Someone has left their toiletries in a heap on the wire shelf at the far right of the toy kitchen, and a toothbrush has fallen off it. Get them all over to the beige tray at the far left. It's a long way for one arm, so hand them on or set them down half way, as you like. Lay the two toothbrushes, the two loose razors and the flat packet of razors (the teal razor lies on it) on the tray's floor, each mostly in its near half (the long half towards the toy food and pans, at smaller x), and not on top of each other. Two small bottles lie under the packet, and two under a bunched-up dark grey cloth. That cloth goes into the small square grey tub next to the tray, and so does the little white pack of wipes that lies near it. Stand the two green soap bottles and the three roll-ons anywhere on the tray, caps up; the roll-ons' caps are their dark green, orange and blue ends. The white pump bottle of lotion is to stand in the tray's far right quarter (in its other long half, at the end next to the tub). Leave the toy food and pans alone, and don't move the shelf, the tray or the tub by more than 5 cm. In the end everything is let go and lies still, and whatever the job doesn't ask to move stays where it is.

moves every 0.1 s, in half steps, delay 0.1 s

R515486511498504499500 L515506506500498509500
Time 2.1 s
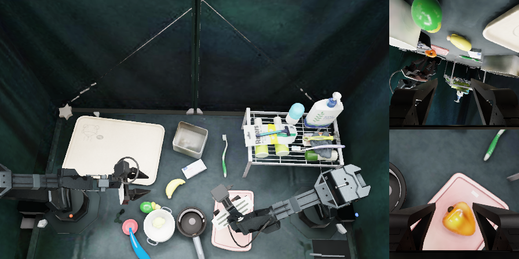C564 R528807329483585549417515446055 L460796345592537510480523595055

R529470524498506499500 L527512512498494519500
R551440544496512498500 L552512521499492532500
R566420558494514499500 L570514524498490540500
R581408570492518499500 L585518531498490549500
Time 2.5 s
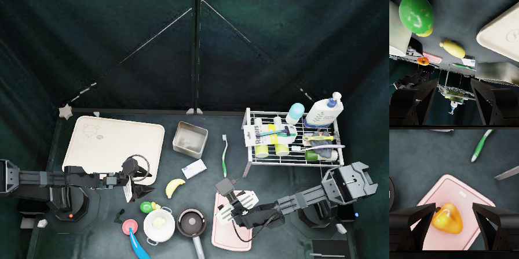C564 R534801334487587548415516450055 L465800349585551514472521594055

R586404577492520499500 L591518536496488555500
R590404583492522499500 L591520538493490556500
R587404584491522500500 L588518539491490555500
R577402593493522501500 L582512538489492550500
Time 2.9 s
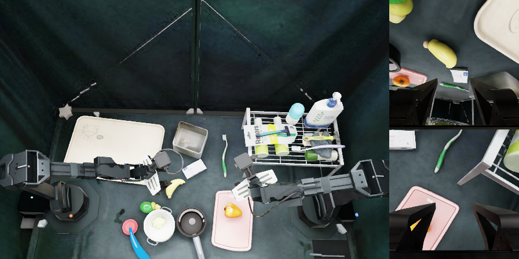C564 R550786348495589545410515459055 L479807356560578517460511591055

R566400599494522504500 L574506539491492544500
R558402606496522505500 L562500534493494536500
R554404611498520505500 L554494530493496530500
R559408613500518509500 L544490524496498520500
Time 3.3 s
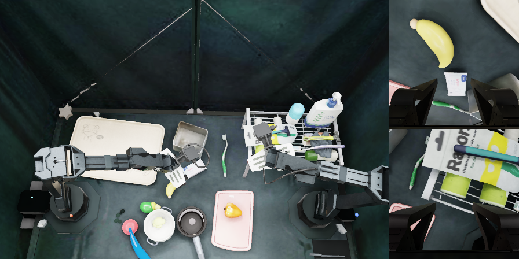C564 R563770366501591542406515470055 L490813362534593514454504589055

R564412613501518512500 L537486521496498514500
R579414603508516517500 L526478511
R591418592513514519500 L517474505
R597420567522510520500 L514472502
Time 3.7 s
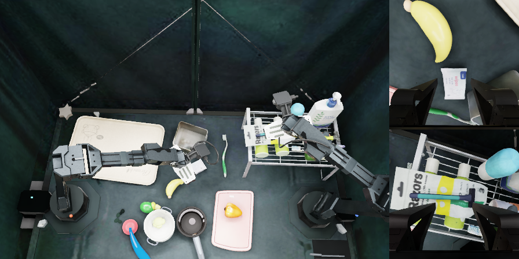C564 R577757385501591542403511480055 L494815364523597511453501588055

R597422547530508522500 L512474503
R583430519533508519500 L512474503502500495500
R570442500534508517500 L508478501
R549464489527504512500 L506480501
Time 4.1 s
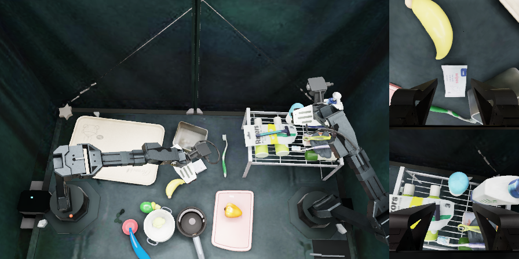C564 R594745392495582557401503487055 L495814365523597511453501588055

R536476487523502508500 L504484500
R516490494514500504500 L502486501
R503496499 L503490499
R497500503 L501494498
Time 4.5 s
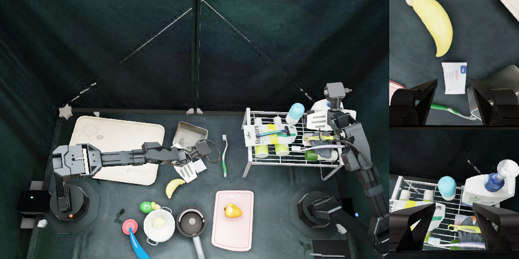C564 R601741389493574567401500490055 L495812365524596512453501588055

R496500505
R496500505
R496500505
R498500504
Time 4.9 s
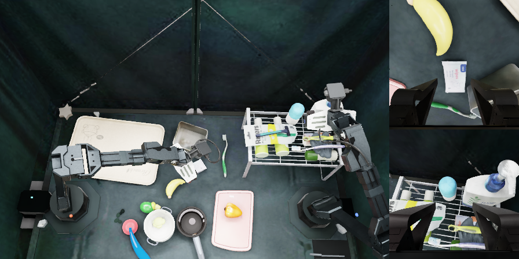C564 R600741389492574567401500489055 L495812365524596512453501588055

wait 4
R512500497504500502500 L509510508498496505500
R526502492509500504500 L520520520496490514500
R541508485517502505500 L520544520495492515500
R550510480523502508500 L512562518497494512500
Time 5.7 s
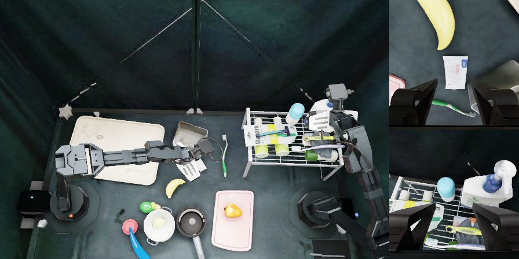C564 R603741389491571569401499487055 L498811366522597512451501587055

R549506487529502508500 L507556514497496507500
R549502498534504508500 L504550511
R545492513538506508500 L503542508
R548482525541510507500 L501540507
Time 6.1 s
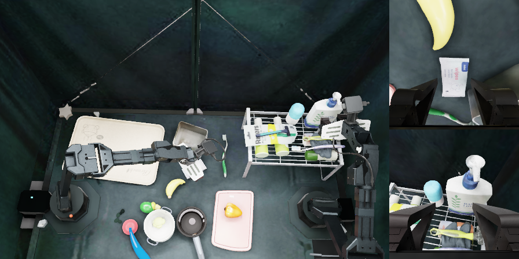C564 R612741387490557582401501487055 L500818368519598511449500586055

R532496547529508508500 L499532506
R517510560519506506500 L496526505
R498522560508500506500 L494522504
R490526552 L494520504
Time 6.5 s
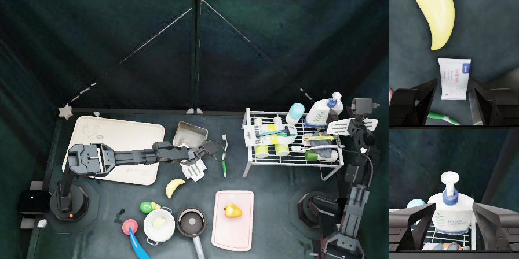C564 R619740395495541591400501494055 L500820368519598511449500586055

R490524537 L494520504
R490520528 L494520504
R490516522 L494516504
R489514519 L497508503
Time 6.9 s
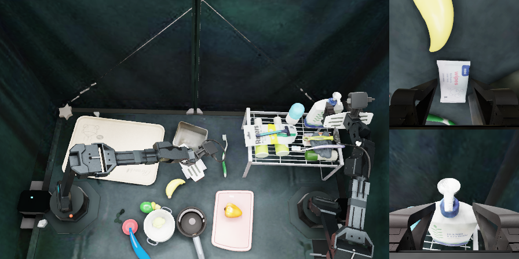C564 R619742401494540591400501493055 L500822368518598511449500586055

R490512513 L497506501
R490510507 L498504499
R493508501
R492506499
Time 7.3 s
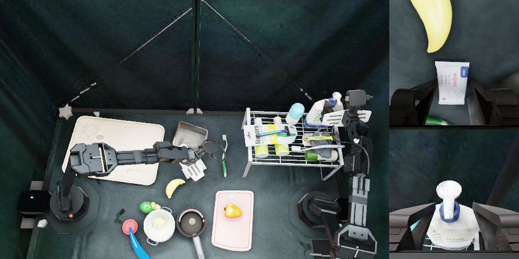C564 R619743404494540591400501493055 L500822369518598511448500586055

R492506499
R492506499
R494502499
R496502500
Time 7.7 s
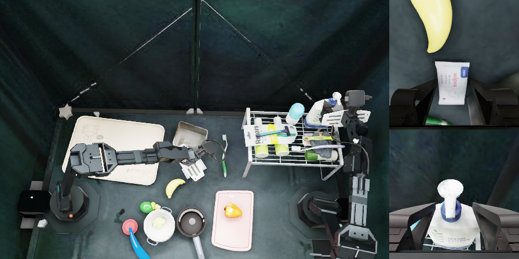C564 R618744404494541591400501493055 L500822369518598510448500586055

hold
hold
hold
hold
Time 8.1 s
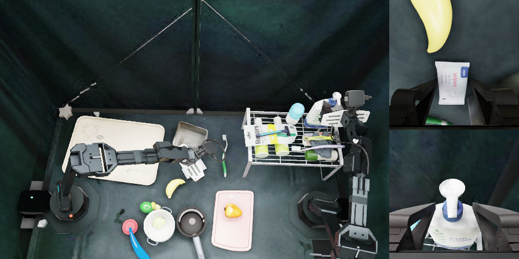C564 R617744404493541591400500492055 L500822369518598510448500586055

hold
R500500500500500500494 L500500500500500500494
R500498500500500500494 L500500500500500500494
R500500500500500500488 L500500500500500500488
R500498500500500500488 L500500500500500500488
R500498500501500498488 L500500500501500498488
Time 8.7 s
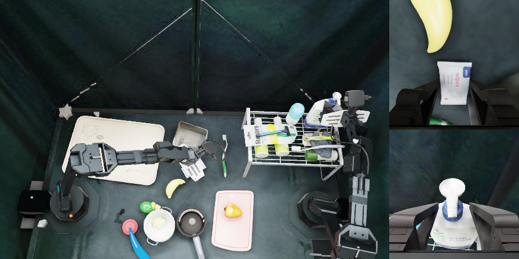C564 R617744403493541591400500492043 L500822369518598510448500586045

R500498500500500500488 L498500499500500500488
R500498500500500500488 L499502497500500500488
R502498501500500500488 L501500498500500500488
R502500501500500500488 L499500497500500500494
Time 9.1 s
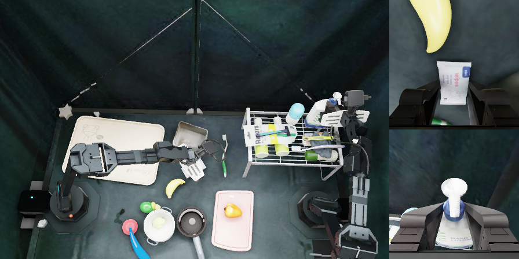C564 R617744403493541591400500492029 L500822369518598511448500586041

R502498501500500500488 L501500498500500500494
R502498501500500500494 L499500497500500500494
R502498501500500500494 L499500497500500500504
R502500501500500500494
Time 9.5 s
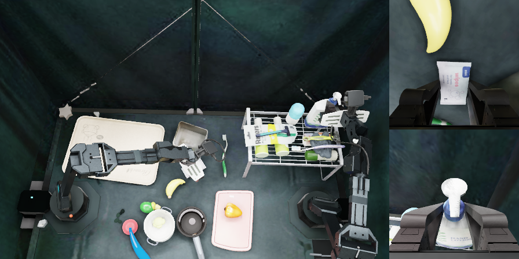C564 R617744403493541591400500492028 L500822369518598511448500586041

R502500501500500500504
hold
hold
L501482498
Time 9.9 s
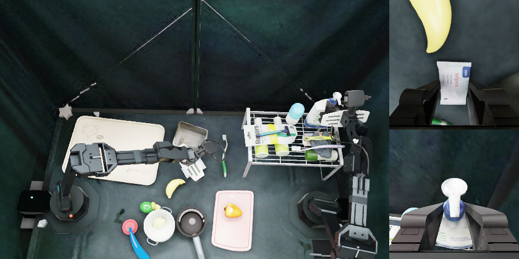C564 R617744403492541591400500492028 L500823369518598511448500586041

L502462496
L510430478495496496500
L523402462493492490500
L539376476490480483500
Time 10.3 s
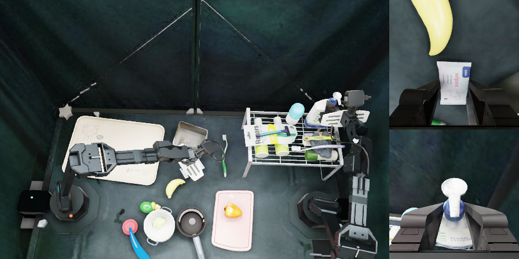C564 R617744403492541591400500492028 L498819367515599509446501584041

L544366500489468480500
L530394561495462482500
L515422616502458486500
L498450650507452490500
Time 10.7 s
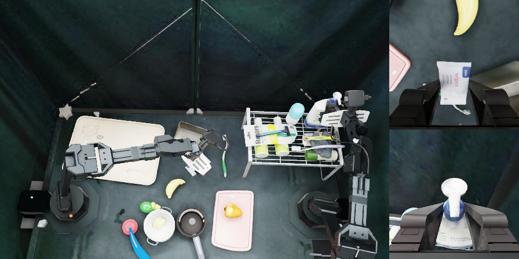C564 R617744403492541591400500492028 L504804369520598507432509573041

L488474656507448494500
L476496625507448505500
L467504599506448511500
L474526559505462513500
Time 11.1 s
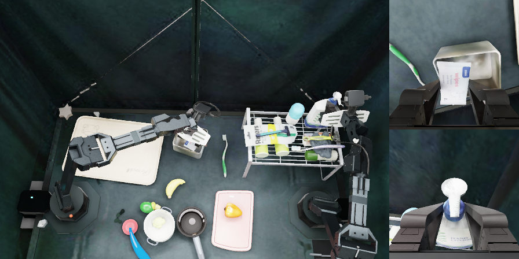C564 R617744403492541591400500492028 L499802393515598516412506547041

L482544531504474511500
L494550515502486505500
L499552508502494501500
L500544504
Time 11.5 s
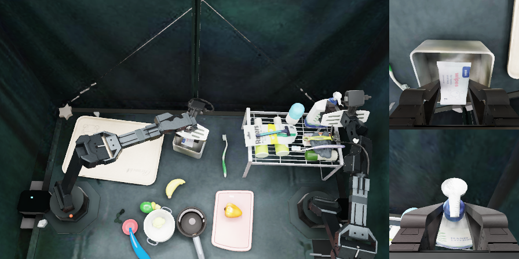C564 R617744404492541591400500492028 L496810398507598519406500534041

L499532506
L500524504
L500520504
L500518504
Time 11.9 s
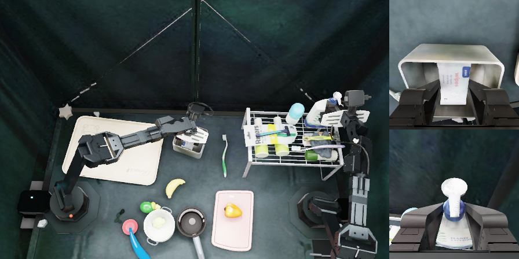C564 R617744404492541591400500492028 L496816398507598519406500533041

L500518504
L500512504
L500504504
L500498504
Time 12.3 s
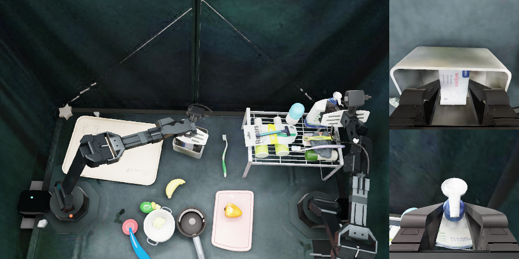C564 R617744404492541591400500492028 L496819398507598519406500533041

L500496504
L500496504
L500496504
L501496503
L501496503
hold
L502496501
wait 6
R499480502 L500498500500500500514
R499462502 L500498500500500500509
R497434527502502501500
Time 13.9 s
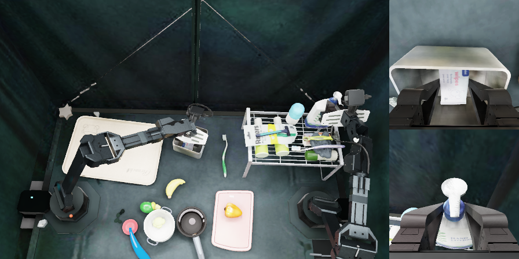C564 R618744404493543590400500492028 L496819398507598519406500533048

R494412550505506502500
R463424584510502502500 L501478498
R432448605511498500500 L499458497
R395468600512488499500 L488424493
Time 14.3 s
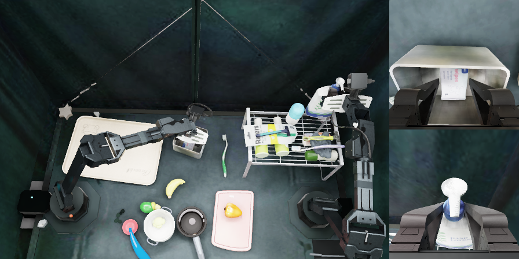C564 R616736415496544590400497497028 L496819398506598519406499533050

R374478582512482497500 L479392489502500496500
R357482551512478497500 L451374483503498493500
R349482530510476498500 L425378478504496491500
R343480510508474497500 L394398478503494493500
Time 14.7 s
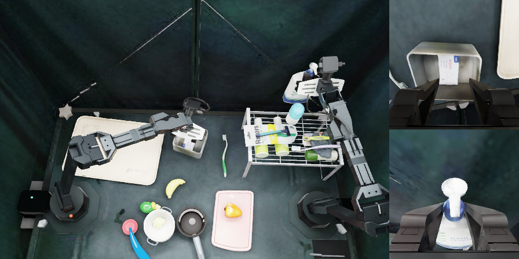C564 R596738429489544589401497489028 L491803397507598520405500531050

R342480496506476496500 L378418479504492495500
R344478488507476499500 L365440484503492497500
R345478484507476499500 L360456491505492498500
R349478482509478500500 L357474498504492500500
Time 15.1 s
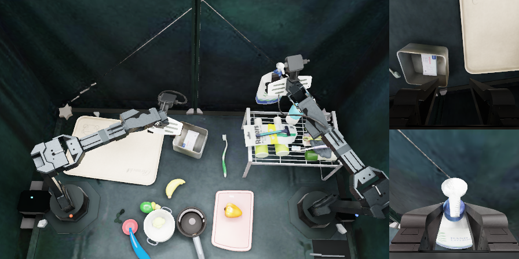C564 R569741430478545586403498476028 L470787394510597523403504526050

R348480479510480502500 L356482500504492500500
R347480474510480502500 L355488502505492502500
R348480473510480502500 L356492500505490502500
R351480467510480502500 L355492497507490503500
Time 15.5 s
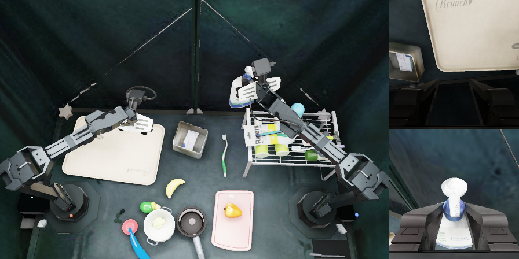C564 R542745428469546583406499466028 L445782395510596528402504520050

R351480465509480504500 L356494496508490501500
R352480463509482504500 L357494492508490501500
R351480461509484504500 L358496490508488501500
R355480458508486506500 L361498489507488503500
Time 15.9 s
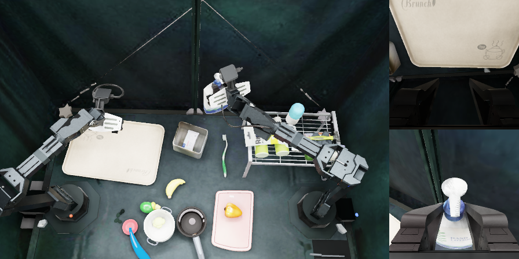C564 R516750424462546580410501457028 L419777395509593535401504513050

R355480456508486506500 L363500488507486503500
R356482454508486506500 L372502488507484503500
R358480455508486508500 L384504486505484502500
R360482451509484510500 L405508487503488503500
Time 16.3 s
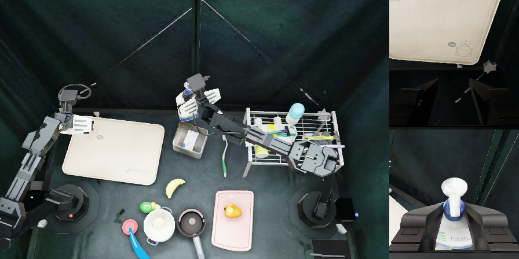C564 R491756419457547577413503451028 L395773393504590544400502505050

R361484448509484510500 L419510491503488503500
R367486444507482510500 L441510494501492503500
R375490441507482510500 L453512497499494502500
R392492442506484511500 L477516498
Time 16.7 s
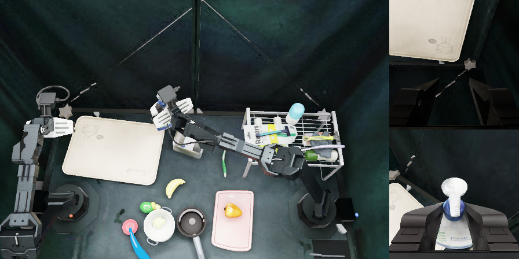C564 R467766413451547574417503444028 L380771391498587549400500497050

R408488446507486514500 L493518501
R433484459508488512500 L504520502495502498500
R451484472508492512500 L505522502495502498500
R470472483508494512500 L505520502492504499500
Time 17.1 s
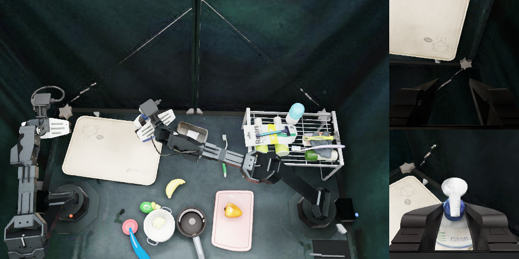C564 R452778407446547570421502438028 L378771390497586550400500495050

R481460487508496512500 L505522504492504499500
R489452486508498512500 L503516503494502499500
R490458487506498511500 L502510501
R489466484505496509500 L502506501
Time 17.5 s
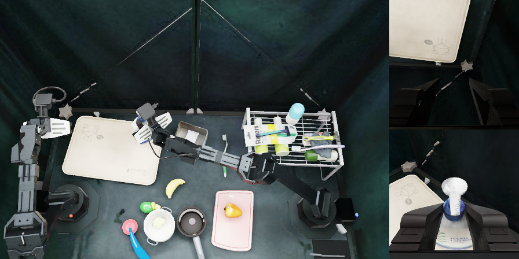C564 R449781407445545571422502438028 L378773391498588548400500496050

R490474483503496508500
R494480484504498506500
R496488483
R497494481
